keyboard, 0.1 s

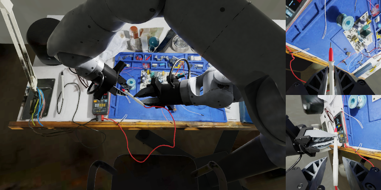R -12 626 313, -87 49 9, 46 86 -20, 29. L -50 650 346, 56 83 -9, 60 -33 73, 11. Camera 762, 0 89 46, 100 0 0

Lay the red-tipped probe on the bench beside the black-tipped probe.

R> d14 r6 w7 L> a8 w1 i1 e1 j2 x11
